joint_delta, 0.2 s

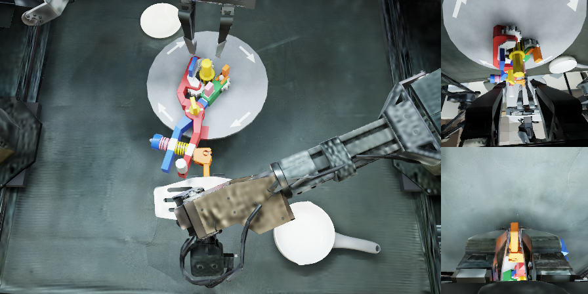R joints 21 32 -24 -19 88 -69, -110 6 126, 35 1 -94, -6 100 -1, 10. L joints 26 39 -47 -31 114 -68, 108 11 208, -55 6 -83, -10 -99 -1, 33. Camera -263 -23 776, 33 1 -95, 2 -100 0

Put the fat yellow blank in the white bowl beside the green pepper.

R509435605489421411490 L500500500500500500499
